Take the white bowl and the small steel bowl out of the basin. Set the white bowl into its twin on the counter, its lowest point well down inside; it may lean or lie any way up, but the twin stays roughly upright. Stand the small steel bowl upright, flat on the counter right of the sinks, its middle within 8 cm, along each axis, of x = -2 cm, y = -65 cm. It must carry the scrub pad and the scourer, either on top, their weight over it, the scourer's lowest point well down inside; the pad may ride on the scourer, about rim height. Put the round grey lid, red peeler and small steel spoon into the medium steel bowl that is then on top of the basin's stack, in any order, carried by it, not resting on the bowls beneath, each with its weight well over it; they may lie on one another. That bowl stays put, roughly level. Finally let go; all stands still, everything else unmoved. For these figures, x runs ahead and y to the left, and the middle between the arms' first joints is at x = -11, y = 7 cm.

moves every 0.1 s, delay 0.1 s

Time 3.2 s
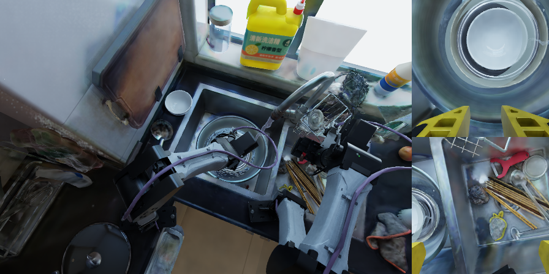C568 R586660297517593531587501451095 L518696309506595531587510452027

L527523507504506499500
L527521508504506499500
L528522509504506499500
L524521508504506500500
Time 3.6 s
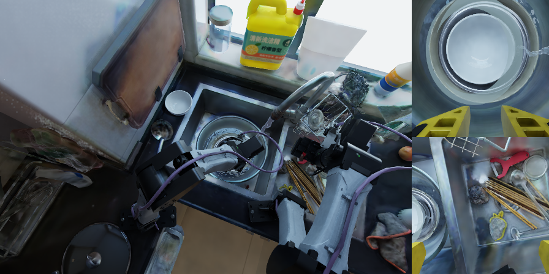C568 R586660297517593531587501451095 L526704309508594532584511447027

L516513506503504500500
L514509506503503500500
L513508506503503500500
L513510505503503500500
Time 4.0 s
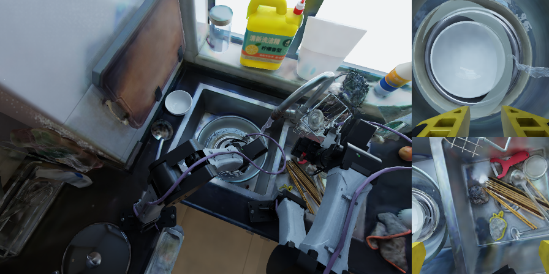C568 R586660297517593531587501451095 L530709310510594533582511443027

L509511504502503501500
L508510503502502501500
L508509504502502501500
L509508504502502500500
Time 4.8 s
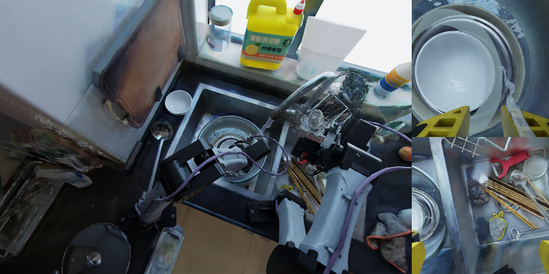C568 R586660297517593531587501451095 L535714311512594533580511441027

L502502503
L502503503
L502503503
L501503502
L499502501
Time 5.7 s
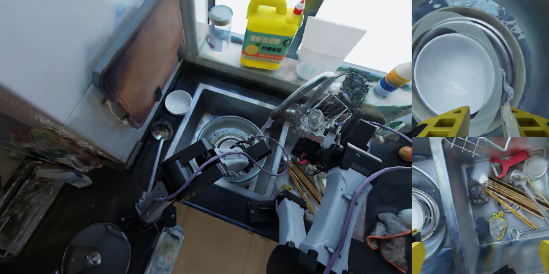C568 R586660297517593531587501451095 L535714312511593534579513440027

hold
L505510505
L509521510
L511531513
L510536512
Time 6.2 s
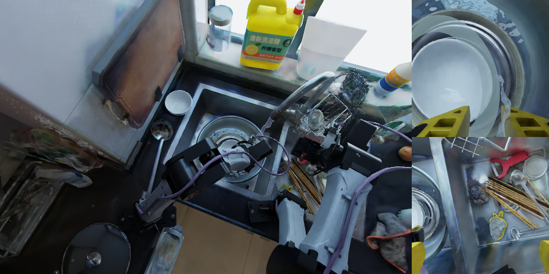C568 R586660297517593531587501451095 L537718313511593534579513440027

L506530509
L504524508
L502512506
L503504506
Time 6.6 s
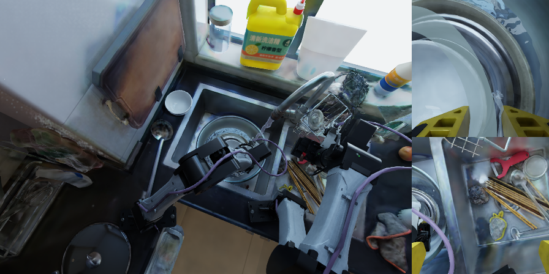C568 R586660297517593531587501451095 L539729314509594534578514439027

L502500506500499497492
L501499505500499498492
L499500504500499499486
L498500503499499499488
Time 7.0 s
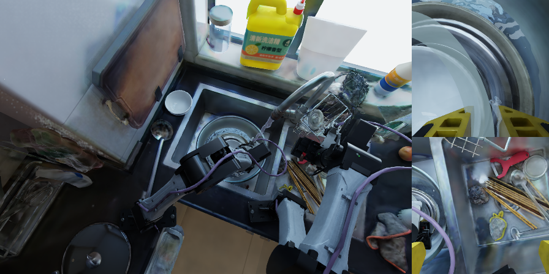C568 R586660297517593531587501451095 L540730315511593535578513439017

L498500502499499499490
L499500500499500500493
L499501498499500500494
L499501498499500500495
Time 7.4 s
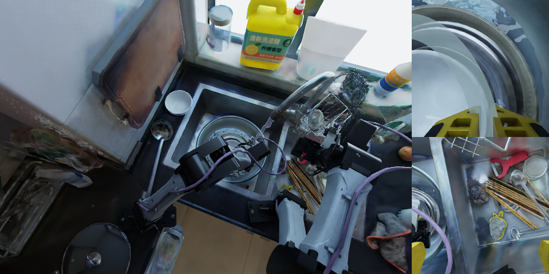C568 R586660297517593531587501451095 L539729316511593535579513440007

hold
L499490498
L499479499
L499465498
L499451499
L502453502
L505462505503500497494
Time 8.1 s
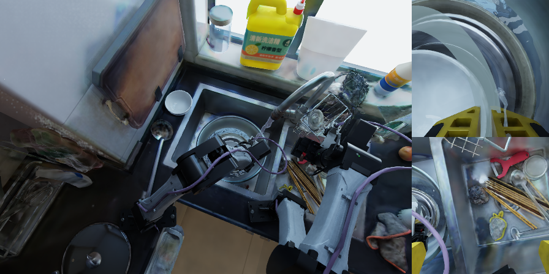C568 R586660297517593531587501451095 L538725314509594532578513439007

L504475505503500498494
L502483504
L503484504
L505483505503500498494
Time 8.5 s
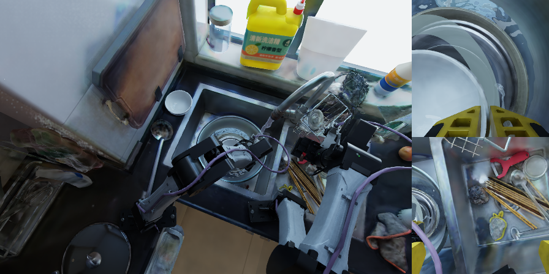C568 R586660297517593531587501451095 L538722314510594532578512439007

L505483506503500497494
L506484506503500497494
L505488505503500498494
L502495503
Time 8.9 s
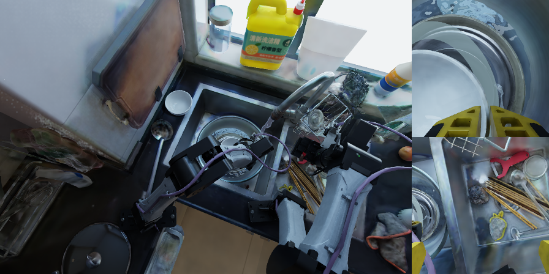C568 R586660297517593531587501451095 L539718315512594533578512439007

hold
hold
hold
hold
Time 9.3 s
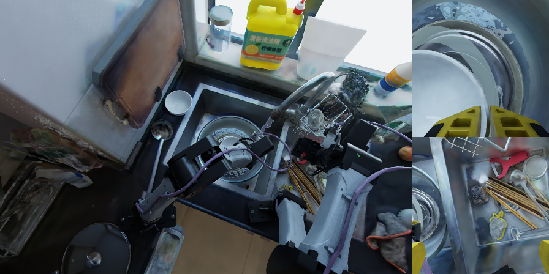C568 R586660297517593531587501451095 L539717315512593534579512439007

hold
hold
L501502500
L501502499
L500502499
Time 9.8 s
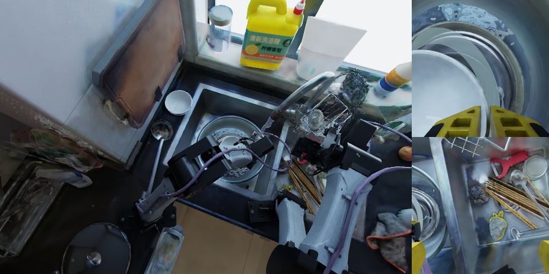C568 R586660297517593531587501451095 L539717316512593534579513440007

L499503499
L499503499
L499490499
L498477499
L491464502
L485452505
L484452508501501498494
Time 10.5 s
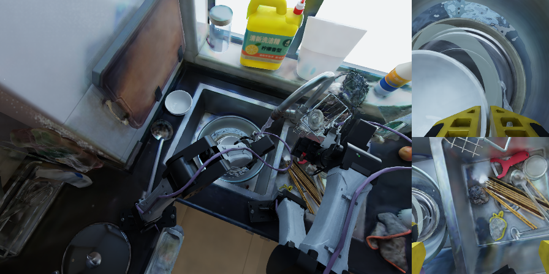C568 R586660297517593531587501451095 L538713315510594534578513439007

L476457510
L468467508
L463472507497502503494
L464471508496502502494
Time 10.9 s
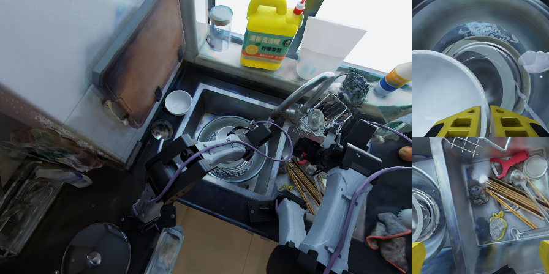C568 R586660297517593531587501451095 L533698321512592537579513440007

L468468511496502501494
L471467511497502500494
R495506501500500500475 L472468512497501500494
R489513502501501500475 L475466514497501499494
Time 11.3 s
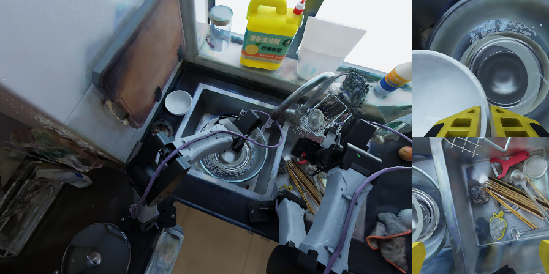C568 R585660297517593532587501451089 L522689326510593537579515441007

R484518503501502500486 L477464517497501498494
R482521503502504501487 L478462519498501497494
R482523505503506501487 L478462519498501497494
R482525506503508501493 L478463518498501497494
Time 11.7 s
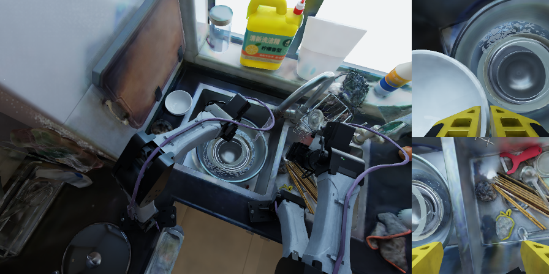C568 R579666297515594532589502454062 L513679333508593536580515442007

R480527507504509501487 L477466519498501497494
R480528508504510501487 L476468520498501497494
R480529509505511501492 L475469520498500497494
R480529511505512501486 L474474522498500497494
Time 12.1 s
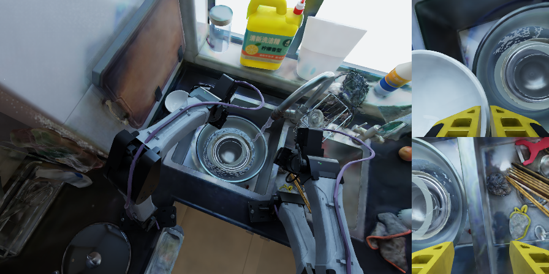C568 R569677298513594532589504454046 L504670341507593536582515445007

R479528513505512501487 L473480523498500497494
R479527514505512501493 L473486524498501497494
R479529515504513502487 L474498523498501498494
R479529517504513502487 L476509522497502497494
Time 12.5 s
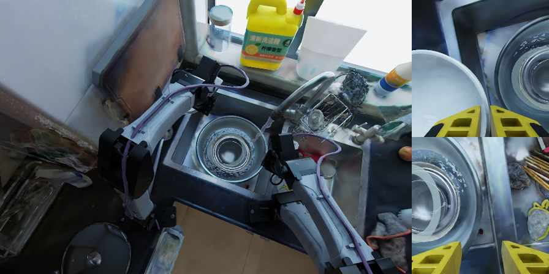C568 R560687299512594532587506452030 L493663350507593537584515448007

R479528518504513502493 L478519521497502497494
R478528521504512503500 L484525518497502497494
R477528523504512505500 L489526515499503496494
R477528524503512506500 L493528511499503496494
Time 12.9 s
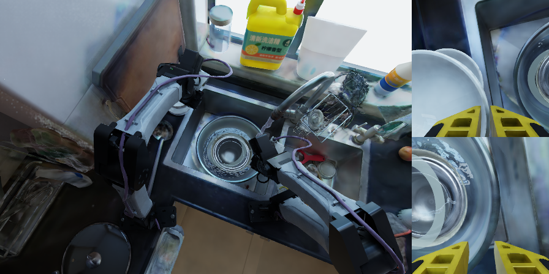C568 R552698301512595527584505446021 L484666356505593536585515449007

R477528524502510506500 L497529507499503496494
R477525522501509507500 L500526506499503496494
R478519523502507507500 L503522505499503496494
R479513523503506507500 L504519505500502495494
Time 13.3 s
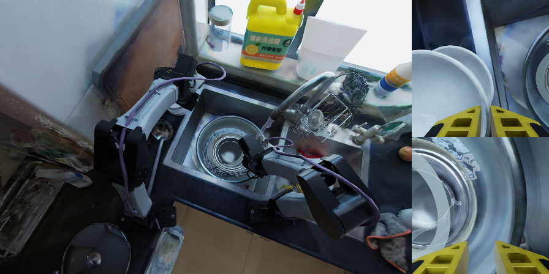C568 R546709304511597522580505440021 L480672357505593535584515448007

R485507518503505505500 L504515504500502496494
R488507513501504504500 L504513502499501496518
R490508509500503503500 L505510502499501496518
R491509508499503503500 L504510501498501496514
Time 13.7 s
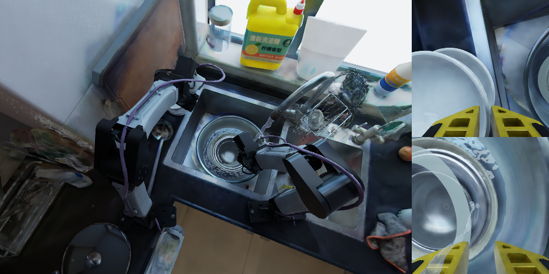C568 R542712308507597524577510437021 L480673358506593537584515447016

R492508506499502503500 L504512499497501496500
R493507506499502502500 L503512498497501497500
R493507506498502502500 L503512497497500497500
R493508506498502502500 L502512496496501498500
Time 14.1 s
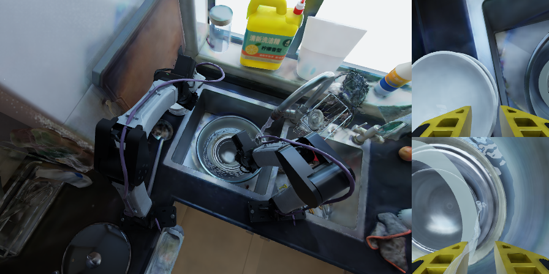C568 R540715309505597523576511436021 L481673359507592538584515448024

R495507505 L502510496496500499500
R497505503 L501505498
R498503502 L500501498
R499502502 L500498498
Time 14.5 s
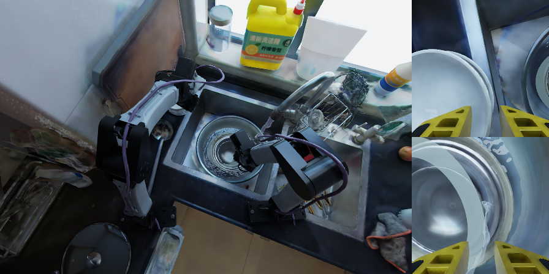C568 R538716310503597522575512435021 L481676359509593535584512447024

L500498499
L499498499
L499498499
R501500498 L500498500
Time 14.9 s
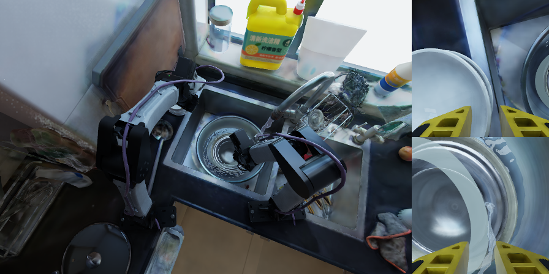C568 R538717311503597522575512435021 L481676358509593535584512446024

R501500498 L500498500
L500497501
L500497501
L500497501
L500497501
L500497501
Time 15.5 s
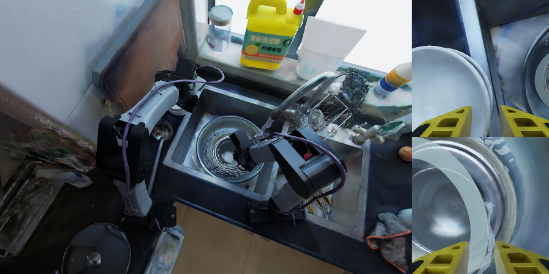C568 R538717311504598522574512434021 L481677358509594534584512447024

L501497501
L501497501
L501498501
R501510505500497500500 L501485501
R503520508500494500500 L501473501
R503525510500493500500 L498464491501502498500
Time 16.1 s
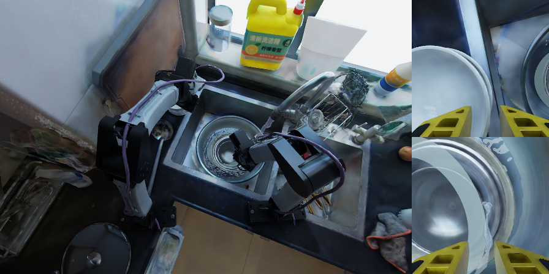C568 R538718310504598520575510435021 L481675358509594534584512447024

R502523513502492501500 L495462478500504497500
R499514515504493502500 L493470473499505497500
R498512514505495502500 L491475466498506496529
R498513511504497502500 L489484460496508496529
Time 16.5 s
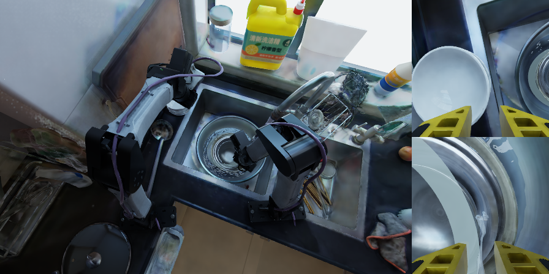C568 R539725311504598518579508439021 L481663355512592537583511446030

R499515507503498501500 L488490456494509496516
R500515506 L489488454496510495529
R499514506503499501500 L490487454497510494528
R499511507503499501500 L493490460497509495515
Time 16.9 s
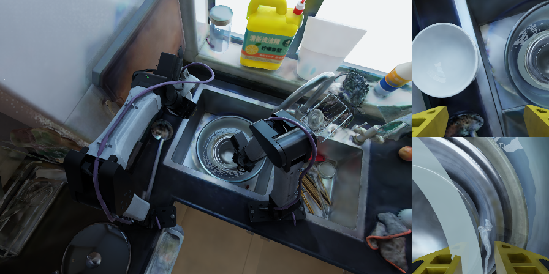C568 R539730312503598519580509441021 L477657343518592534580506441072

R500506506 L494491463497509495515
R500502505 L495494464497509495515
R501501504502500501492 L496500471497507496508
R501502503501500501492 L498501481497506497500
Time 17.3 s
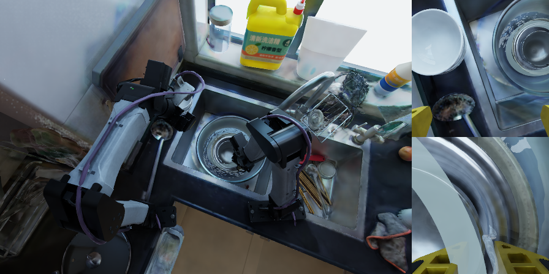C568 R538732313503598521580510441019 L475653333525591533577502436094

R502502501501500500488 L501503490498504498500
R502502500500500500490 L501506494498503499500
R501501500500499500493 L501506495498503499500
R501501499500499500494 L501506495498503499500
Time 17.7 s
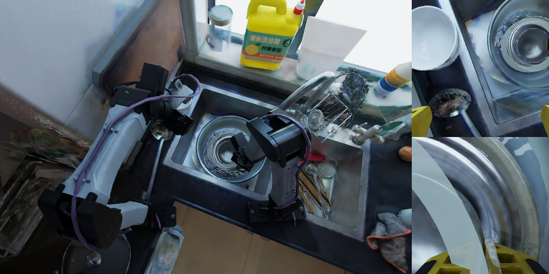C568 R539732314502598522580511441007 L475652330527591532575501434094

R501501499500500500495 L500504496
R501500498499500500495 L500503498
R501493498
R500486498
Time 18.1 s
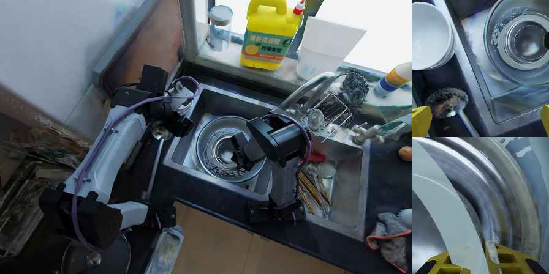C568 R539732314502598522580511441007 L475653329528591530574499433094

R500478499
R500474500
R500475500
R501482498
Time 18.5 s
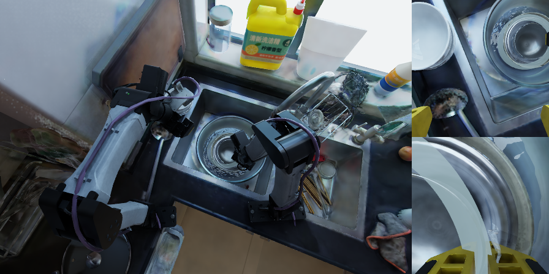C568 R539727314502598522580511442006 L475654329528591529574499432094

R501485496
R501486497
R500485500
R499484501
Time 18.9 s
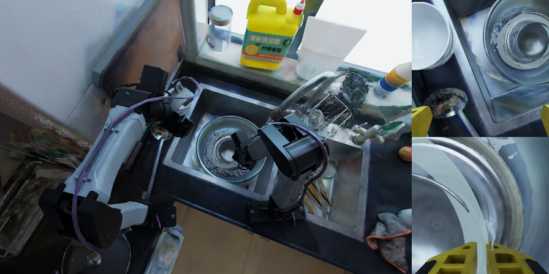C568 R539724313503598520580510441006 L475654329528591529574499432094

R499484502
R499484502
R498487503
R498490504
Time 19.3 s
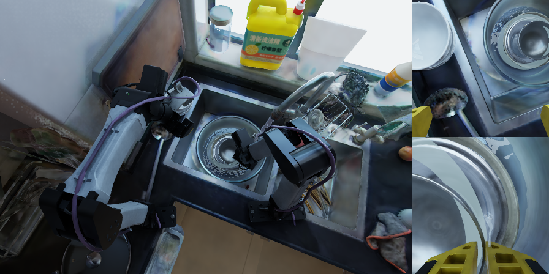C568 R539721312503598520580509441006 L475654329528591529574499432094

R498492504
R497492506
R497492506503500501495
R497492507503500501495
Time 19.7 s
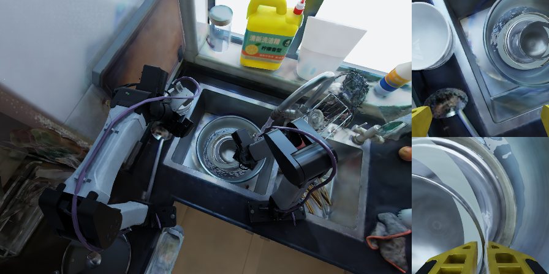C568 R540721312503598519581509441006 L475654329528591529574499432094

R497493507503500501495
R498495505
R499497503
hold
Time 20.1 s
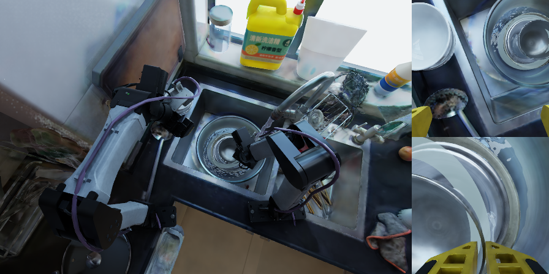C568 R539719313502598521580510442007 L475654329528591530574499432094

hold
hold
hold
R500486499
R500471498
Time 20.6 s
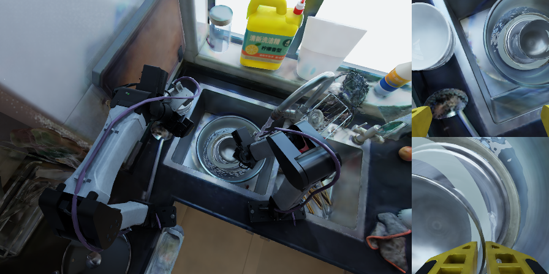C568 R539718313502598521580510442007 L475653329528591530574499432094

R504457486
R509452472499499500494
R520457452496498498494
R529465436493497496494
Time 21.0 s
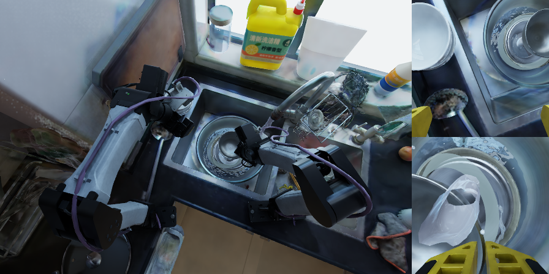C568 R539702314498596529580519443007 L475653329528591530574499432094

R543471435489496495494
R553472442488496495494
R561473454488497495494
R559472461487495496494
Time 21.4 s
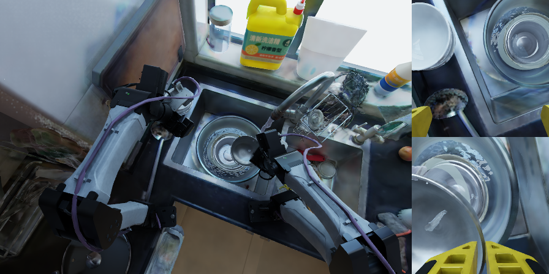C568 R552688301500595531579519441007 L475653329528591530574499432094

R547475470489492499494
R537479476492490501494
R529485479494489502494
R517491486496489503494
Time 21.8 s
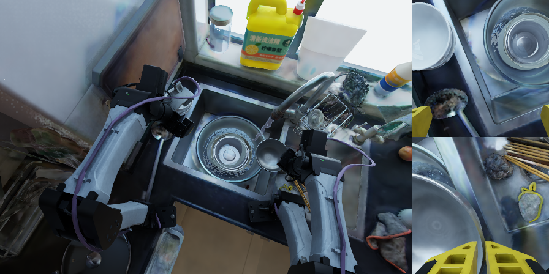C568 R572679293506597525575512435007 L475653329528591530574499432094

R519491490498490503494
R524492491499492503494
R532491489499496503494
R524493494500495502494
